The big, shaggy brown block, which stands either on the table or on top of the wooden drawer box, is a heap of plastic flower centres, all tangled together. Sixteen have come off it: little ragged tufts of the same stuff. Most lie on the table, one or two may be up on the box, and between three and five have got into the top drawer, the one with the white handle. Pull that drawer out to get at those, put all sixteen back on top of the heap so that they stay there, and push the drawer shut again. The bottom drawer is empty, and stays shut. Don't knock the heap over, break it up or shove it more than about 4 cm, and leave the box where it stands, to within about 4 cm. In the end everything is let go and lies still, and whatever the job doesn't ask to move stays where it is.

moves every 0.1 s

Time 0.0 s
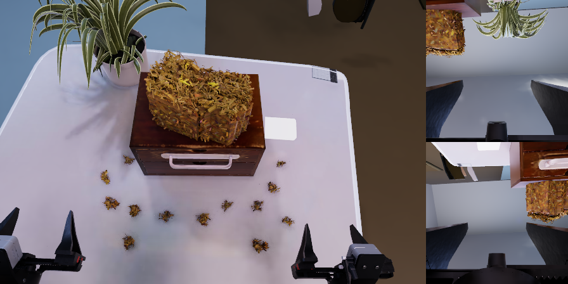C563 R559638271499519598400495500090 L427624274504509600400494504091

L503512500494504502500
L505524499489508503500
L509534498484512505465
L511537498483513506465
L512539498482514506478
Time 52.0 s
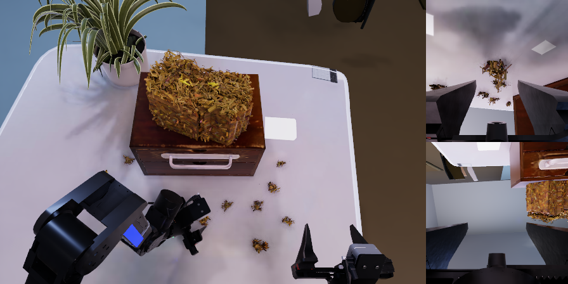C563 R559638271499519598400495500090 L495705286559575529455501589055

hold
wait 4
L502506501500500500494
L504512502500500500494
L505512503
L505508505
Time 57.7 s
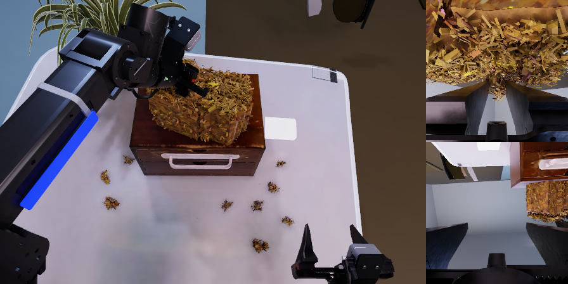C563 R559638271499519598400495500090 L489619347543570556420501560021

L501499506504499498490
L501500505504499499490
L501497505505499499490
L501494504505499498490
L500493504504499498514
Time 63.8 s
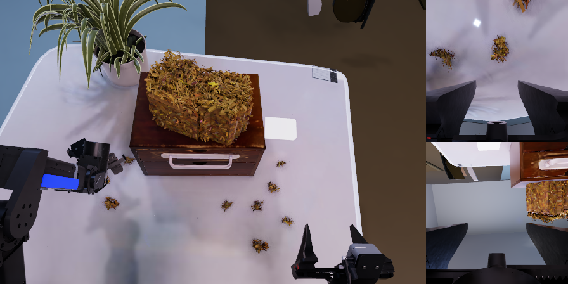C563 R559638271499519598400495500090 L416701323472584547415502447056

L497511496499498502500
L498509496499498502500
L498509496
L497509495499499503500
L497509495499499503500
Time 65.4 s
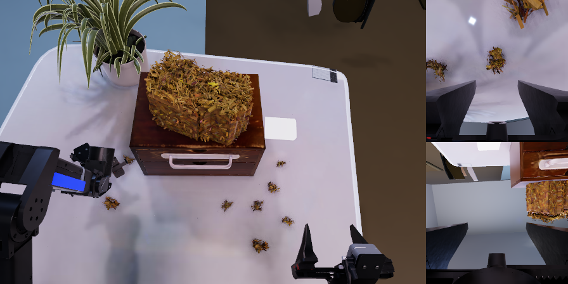C563 R559638271499519598400495500090 L416706322469583547416499445056

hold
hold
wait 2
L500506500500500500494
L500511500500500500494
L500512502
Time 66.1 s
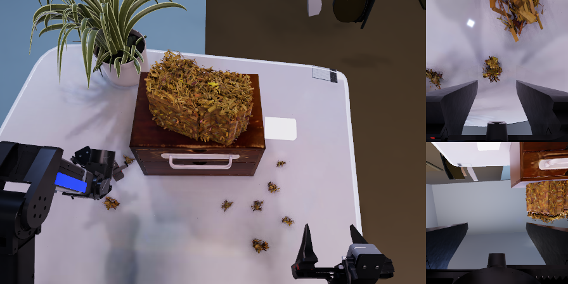C563 R559638271499519598400495500090 L415709321468583545417498445051

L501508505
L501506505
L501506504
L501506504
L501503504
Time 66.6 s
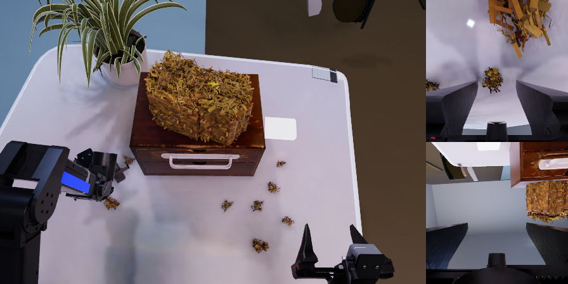C563 R559638271499519598400495500090 L415712321468583546417498445050

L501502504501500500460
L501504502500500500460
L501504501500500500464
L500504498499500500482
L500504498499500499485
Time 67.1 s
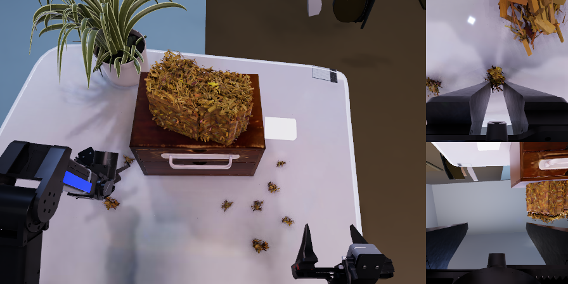C563 R559638271499519598400495500090 L415713323468582547417499445016

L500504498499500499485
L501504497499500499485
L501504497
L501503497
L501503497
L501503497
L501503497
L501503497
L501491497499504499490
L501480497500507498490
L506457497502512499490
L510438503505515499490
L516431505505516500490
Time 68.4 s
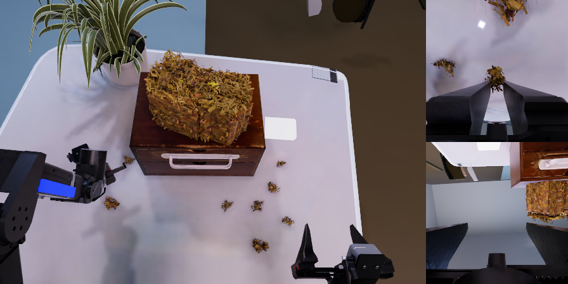C563 R559638271499519598400495500090 L418698319477583551410502456016

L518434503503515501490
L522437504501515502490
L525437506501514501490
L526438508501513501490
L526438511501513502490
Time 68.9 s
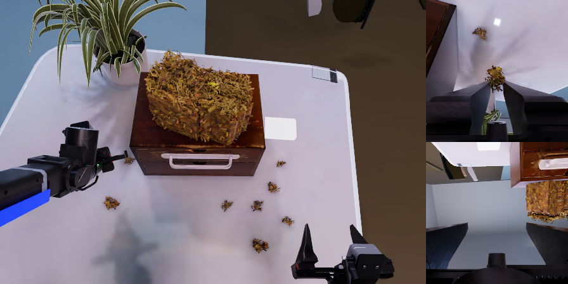C563 R559638271499519598400495500090 L428669321488582555403502476016

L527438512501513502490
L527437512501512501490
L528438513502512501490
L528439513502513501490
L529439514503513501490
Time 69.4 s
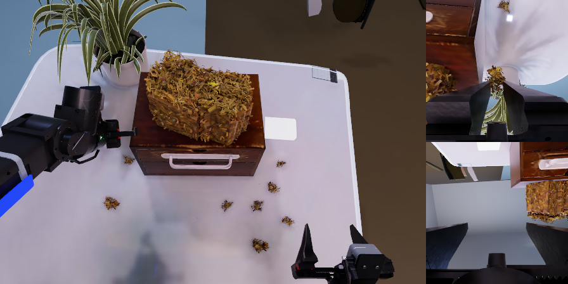C563 R559638271499519598400495500090 L441643326498582557400501495016

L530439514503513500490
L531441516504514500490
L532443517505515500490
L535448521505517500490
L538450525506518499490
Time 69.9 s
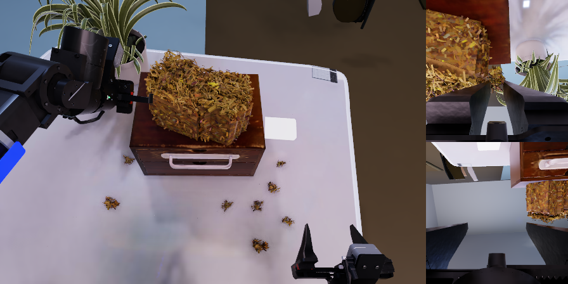C563 R559638271499519598400495500090 L456618335511579561401502517016

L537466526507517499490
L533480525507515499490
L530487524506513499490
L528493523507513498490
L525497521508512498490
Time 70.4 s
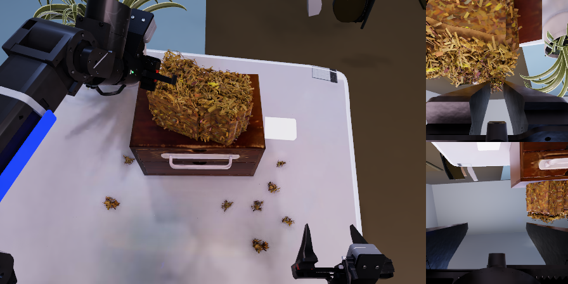C563 R559638271499519598400495500090 L470615346526575561407503537016

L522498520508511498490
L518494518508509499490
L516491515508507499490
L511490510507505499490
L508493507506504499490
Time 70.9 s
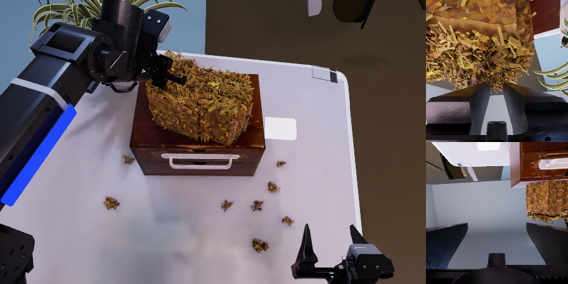C563 R559638271499519598400495500090 L475618351533572562411501545016

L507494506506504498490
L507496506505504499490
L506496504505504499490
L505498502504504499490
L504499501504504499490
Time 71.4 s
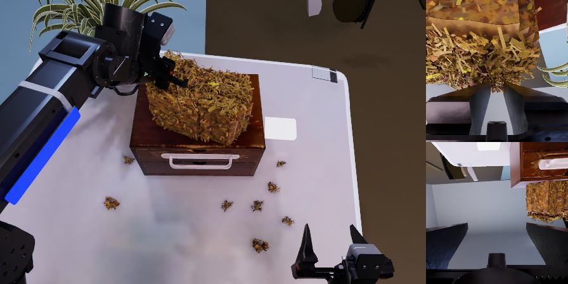C563 R559638271499519598400495500090 L477620353536569563413501549016

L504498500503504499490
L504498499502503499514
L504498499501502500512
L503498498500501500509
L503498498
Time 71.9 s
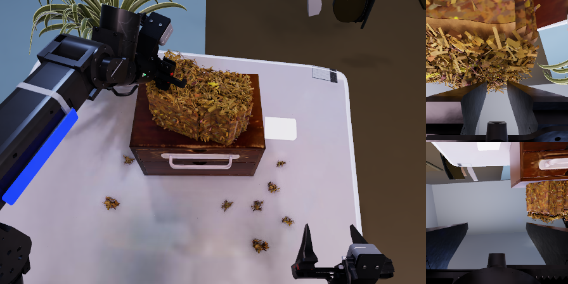C563 R559638271499519598400495500090 L476620353537567564413501550026

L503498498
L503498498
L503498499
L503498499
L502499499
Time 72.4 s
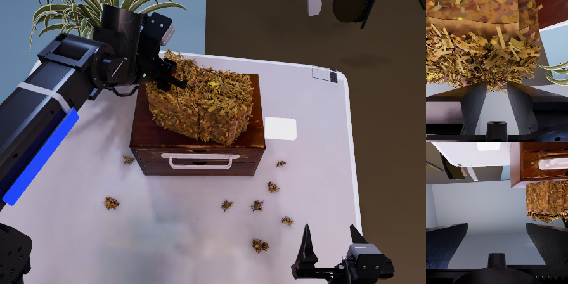C563 R559638271499519598400495500090 L477620353537568563414501550027

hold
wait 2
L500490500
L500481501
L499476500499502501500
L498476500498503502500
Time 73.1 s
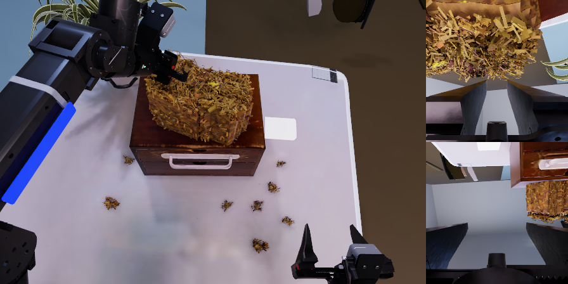C563 R559638271499519598400495500090 L478614352539569562415501553027

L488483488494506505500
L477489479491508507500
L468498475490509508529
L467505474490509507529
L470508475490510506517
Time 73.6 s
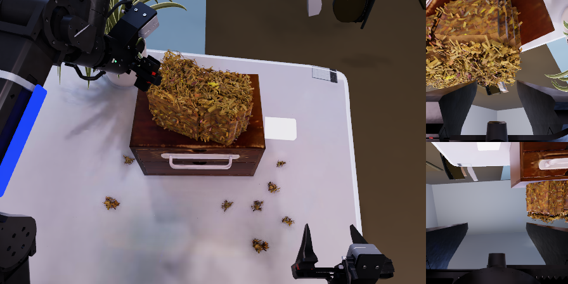C563 R559638271499519598400495500090 L467612343538581545422501563054

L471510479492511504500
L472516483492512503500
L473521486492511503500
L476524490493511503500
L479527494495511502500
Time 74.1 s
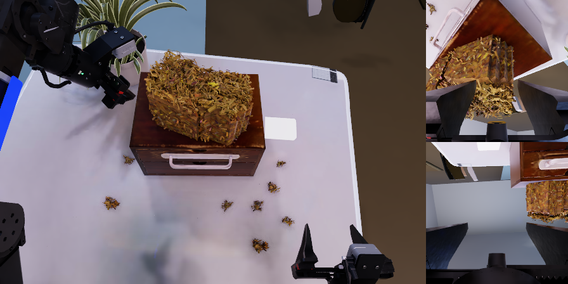C563 R559638271499519598400495500090 L454622337539588528434506575055

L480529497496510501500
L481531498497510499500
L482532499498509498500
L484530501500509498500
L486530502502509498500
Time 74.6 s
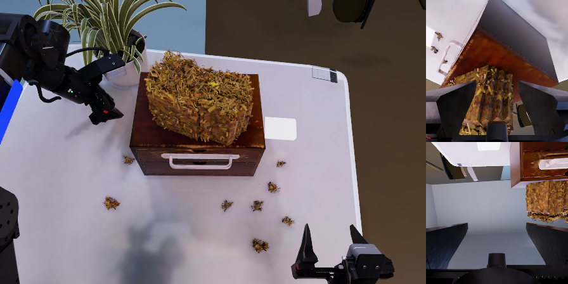C563 R559638271499519598400495500090 L445638335543589516445511583055

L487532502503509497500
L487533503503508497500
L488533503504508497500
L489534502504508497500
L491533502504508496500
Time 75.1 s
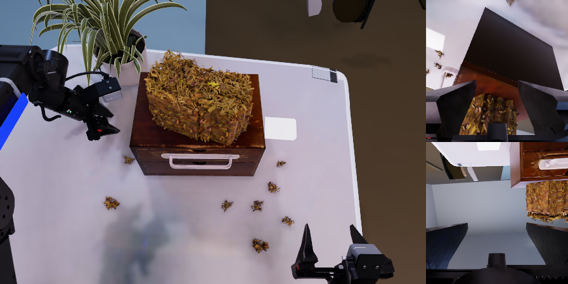C563 R559638271499519598400495500090 L440655335548587513456512589055

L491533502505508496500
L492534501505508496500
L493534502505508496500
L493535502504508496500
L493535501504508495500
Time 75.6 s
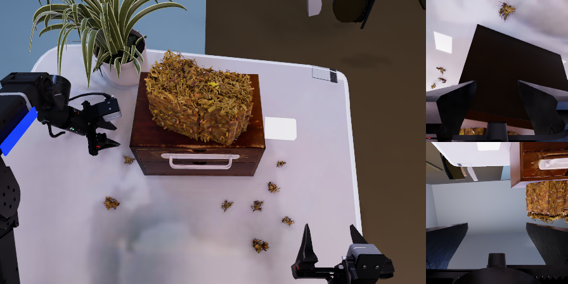C563 R559638271499519598400495500090 L436673335555583510468509594055

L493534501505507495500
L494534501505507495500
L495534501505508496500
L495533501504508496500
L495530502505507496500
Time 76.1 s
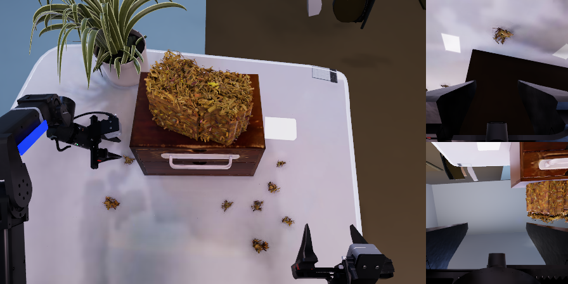C563 R559638271499519598400495500090 L433691334561579507480506598055

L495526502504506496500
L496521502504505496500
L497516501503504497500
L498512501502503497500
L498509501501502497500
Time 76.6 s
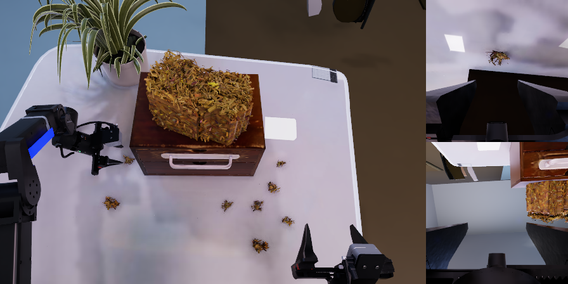C563 R559638271499519598400495500090 L432701334564577506488503599055

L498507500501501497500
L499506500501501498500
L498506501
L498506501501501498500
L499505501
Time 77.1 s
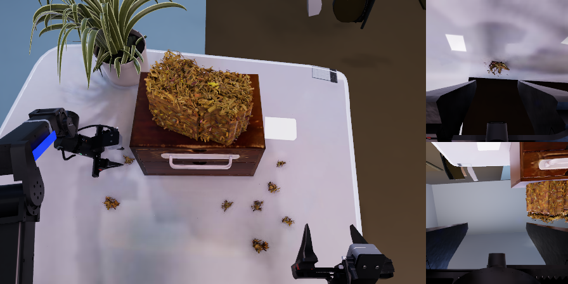C563 R559638271499519598400495500090 L431705334565576506490501599055

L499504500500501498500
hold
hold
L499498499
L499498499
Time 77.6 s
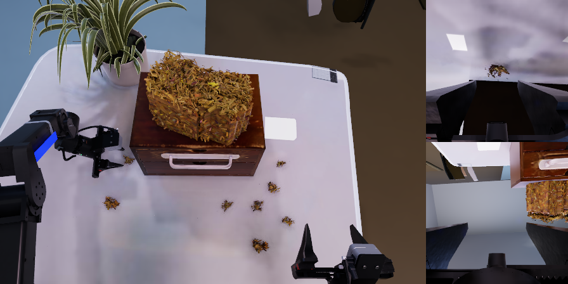C563 R559638271499519598400495500090 L431706334566575505491501600055

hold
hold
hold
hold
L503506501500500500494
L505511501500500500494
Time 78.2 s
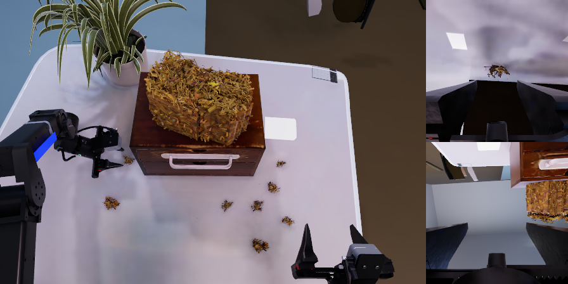C563 R559638271499519598400495500090 L431707334566575505491502600052

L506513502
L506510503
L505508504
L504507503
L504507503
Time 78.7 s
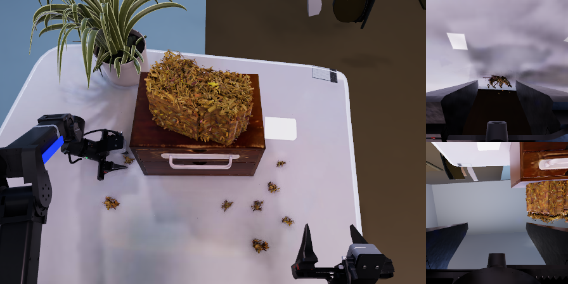C563 R559638271499519598400495500090 L433712334567575505491502600050

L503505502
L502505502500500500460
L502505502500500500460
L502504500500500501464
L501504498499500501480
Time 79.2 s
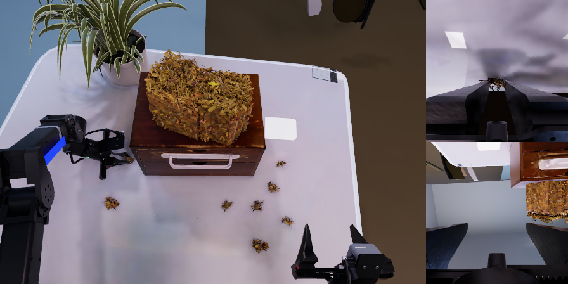C563 R559638271499519598400495500090 L434712335568573506491500600021

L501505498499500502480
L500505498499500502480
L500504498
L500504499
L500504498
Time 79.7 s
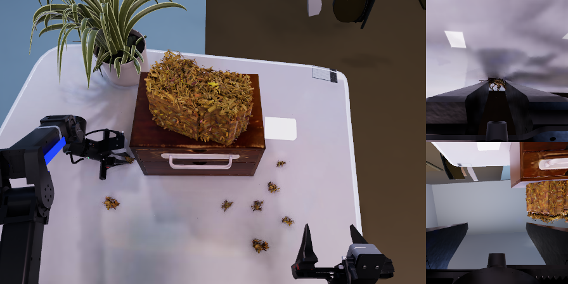C563 R559638271499519598400495500090 L434712335568573506491501600021

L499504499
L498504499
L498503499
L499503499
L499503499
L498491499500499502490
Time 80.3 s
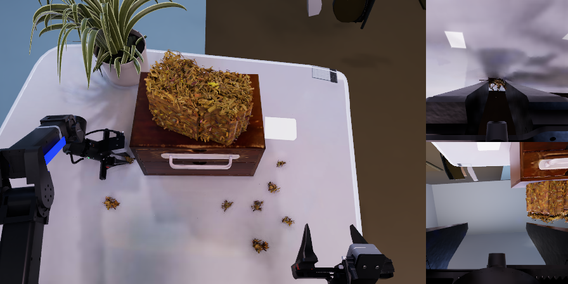C563 R559638271499519598400495500090 L434712335567574506491501600021

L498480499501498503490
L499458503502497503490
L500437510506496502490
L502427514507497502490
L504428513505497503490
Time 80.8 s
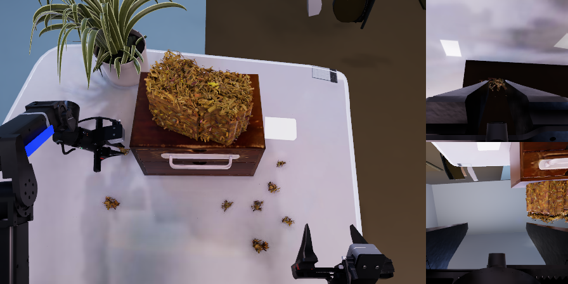C563 R559638271499519598400495500090 L434692336560579511487496599021

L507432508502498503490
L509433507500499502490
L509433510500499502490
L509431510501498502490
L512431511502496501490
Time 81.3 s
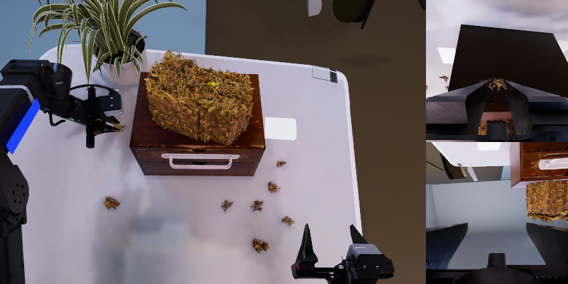C563 R559638271499519598400495500090 L438664341552584513485494599021

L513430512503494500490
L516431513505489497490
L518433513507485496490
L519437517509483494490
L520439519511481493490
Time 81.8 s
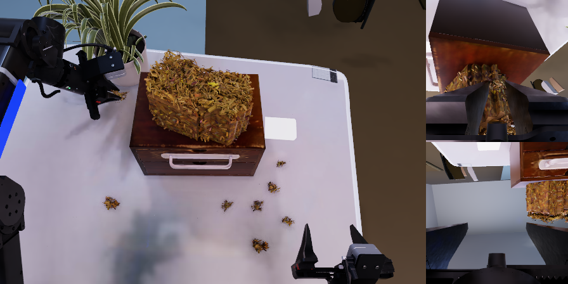C563 R559638271499519598400495500090 L445636348549582530466486593021

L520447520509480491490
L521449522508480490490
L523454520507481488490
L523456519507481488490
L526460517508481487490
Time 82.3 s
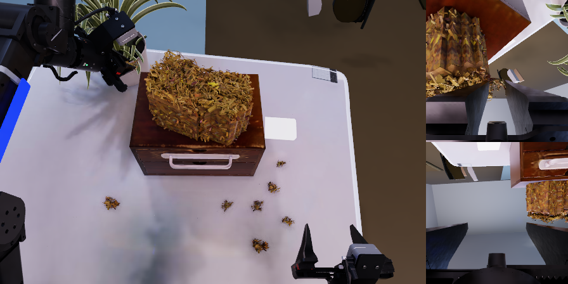C563 R559638271499519598400495500090 L456620355545573551437485577021

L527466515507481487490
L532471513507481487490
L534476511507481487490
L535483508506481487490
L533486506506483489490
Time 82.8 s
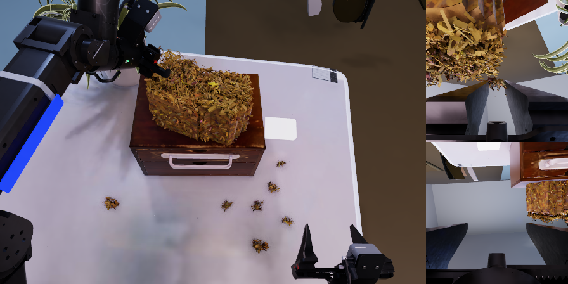C563 R559638271499519598400495500090 L471616358537565566416493553021

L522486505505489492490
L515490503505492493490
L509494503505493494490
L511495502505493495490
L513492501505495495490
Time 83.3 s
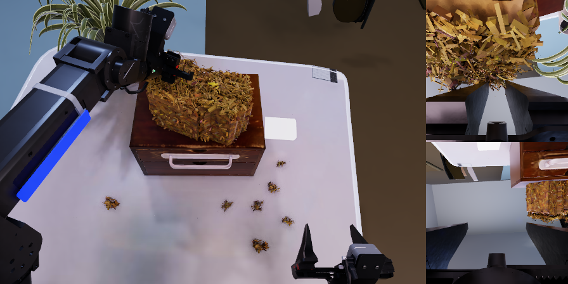C563 R559638271499519598400495500090 L478619358530562572409498540021

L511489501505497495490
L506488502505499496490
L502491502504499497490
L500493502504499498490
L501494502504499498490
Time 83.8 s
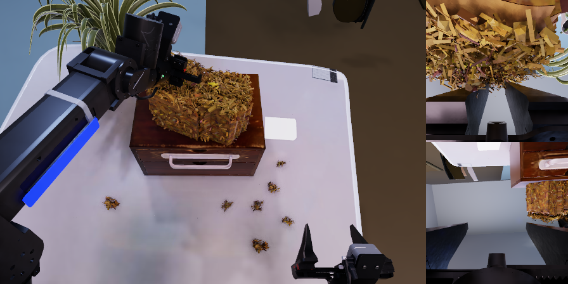C563 R559638271499519598400495500090 L481620358529560575407499537021

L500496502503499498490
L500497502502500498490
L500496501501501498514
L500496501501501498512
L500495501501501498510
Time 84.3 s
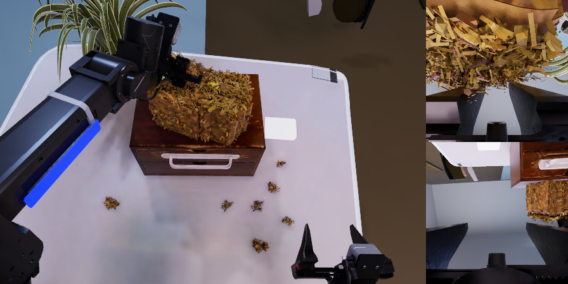C563 R559638271499519598400495500090 L481621358528559576407499535031

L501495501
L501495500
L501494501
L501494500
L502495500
